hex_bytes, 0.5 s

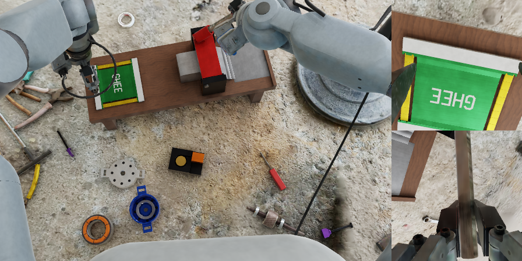R 104 872 584, -10 79 61, -58 -54 60, 15. L -297 1007 462, -7 99 -7, -39 4 92, 92. Camera 1197, 0 96 29, 100 0 0

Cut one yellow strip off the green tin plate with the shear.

800800800800800800FFF7F080B85E80C80180E194
